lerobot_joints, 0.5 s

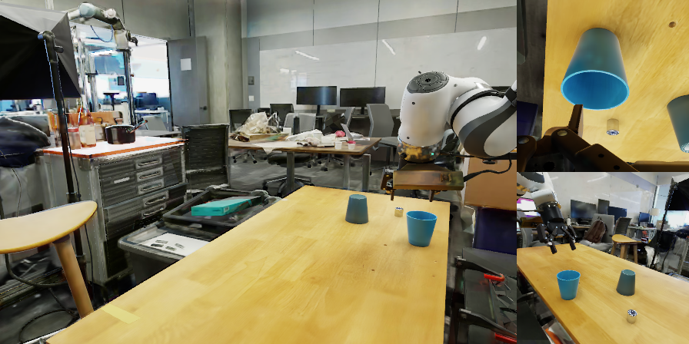R joints -39 -27 40 -169 -33 151 103, 340 -101 145, 10 -54 -84, 97 23 -4, 88. Camera 246 815 406, 51 -84 -21, -86 -51 -2
{"j1.pos": -38.8, "j2.pos": -27.0, "j3.pos": 40.5, "j4.pos": -169.1, "j5.pos": -32.6, "j6.pos": 150.8, "j7.pos": 103.3, "grip.pos": 100}

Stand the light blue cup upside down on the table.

{"j1.pos": -50.2, "j2.pos": -20.9, "j3.pos": 55.2, "j4.pos": -164.2, "j5.pos": -37.9, "j6.pos": 142.6, "j7.pos": 125.1, "grip.pos": 100}
